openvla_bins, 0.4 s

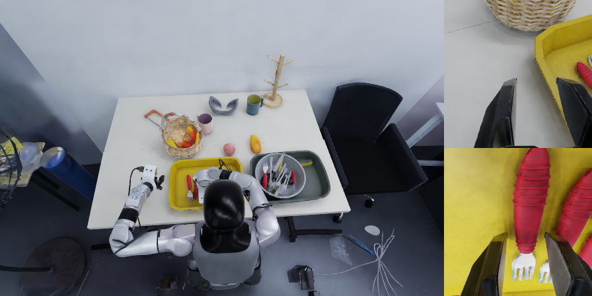R -88 188 1139, -9 41 91, -99 2 -11, 29. L -275 119 1060, 20 -35 92, 97 20 -14, 32. Camera 1071, 0 -55 -83

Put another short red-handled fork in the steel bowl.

128 128 128 129 127 128 60 128 128 128 128 128 128 103
